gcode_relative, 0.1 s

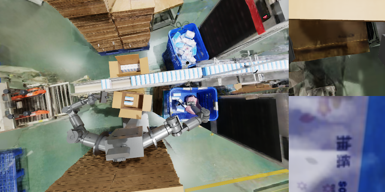R 209 -843 52, 0 0 -100, 80 60 1, 55. L 416 295 308, -13 -50 -86, -98 19 3, 65. Camera 336 -214 1592, 4 -1 -100, -10 -99 0

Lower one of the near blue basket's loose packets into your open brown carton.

T1 G91 G1 X-0.1 Y0.3 Z5.3 A0.0 B0.0 C0.0 S47.1
T2 G91 G1 X0.0 Y0.0 Z0.0 A0.0 B0.0 C0.0 S63.8
